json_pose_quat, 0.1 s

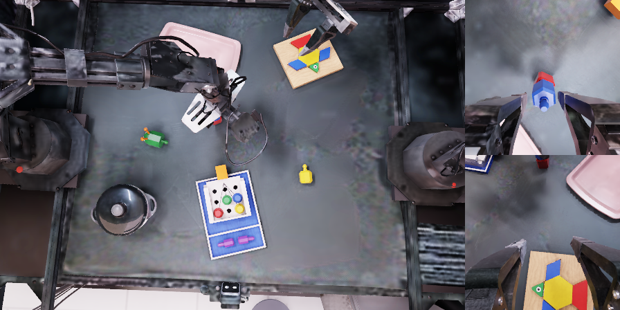R 238 -120 140, -49 53 -69, 82 54 -16, 50. L 101 56 53, 0 0 -100, -76 65 0, 38. Camera -104 4 708, 15 1 -99, 4 -100 0
{"right": {"position": [0.238, -0.120, 0.140], "rotation": [0.375, -0.465, -0.794, -0.117], "gripper": 0.050}, "left": {"position": [0.101, 0.056, 0.053], "rotation": [0.002, -0.418, 0.908, 0.000], "gripper": 0.038}}

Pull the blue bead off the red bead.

{"right": {"position": [0.228, -0.105, 0.124], "rotation": [0.454, -0.456, -0.747, -0.169]}, "left": {"position": [0.100, 0.056, 0.053], "rotation": [0.003, -0.418, 0.909, 0.001], "gripper": 0.021}}
